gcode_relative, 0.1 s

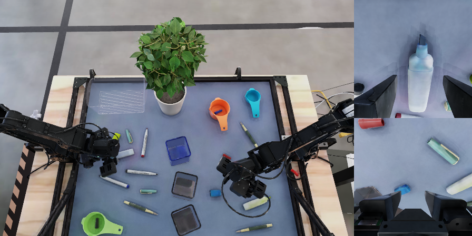R -130 -184 53, -26 33 -91, -56 -82 -13, 47. L 1 270 24, 10 -32 -94, 96 29 1, 46. Camera -295 29 1035, 41 -1 -91, -1 -100 1

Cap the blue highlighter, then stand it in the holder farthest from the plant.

T1 G91 G1 X-2.1 Y4.1 Z0.1 A0.2 B-3.6 C8.6 S45.6
T2 G91 G1 X0.7 Y1.1 Z-0.8 A0.0 B0.0 C0.0 S45.5
